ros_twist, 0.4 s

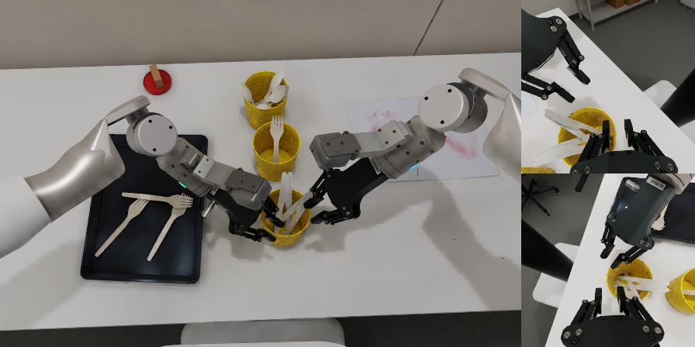R 353 -103 178, -30 65 -70, 95 30 -12, 22. L 335 -35 138, -42 -71 -57, -85 52 -2, 21. Camera 149 -10 852, 38 -1 -93, -3 -100 0

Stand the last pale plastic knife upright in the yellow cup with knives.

right_twist: {linear: {x: 0.033, y: -0.030, z: 0.010}, angular: {x: -0.11, y: 0.36, z: -0.57}}
right_gripper: {position: 0.022}
left_twist: {linear: {x: 0.004, y: -0.007, z: -0.038}, angular: {x: 0.01, y: -0.01, z: 0.00}}
left_gripper: {position: 0.022}
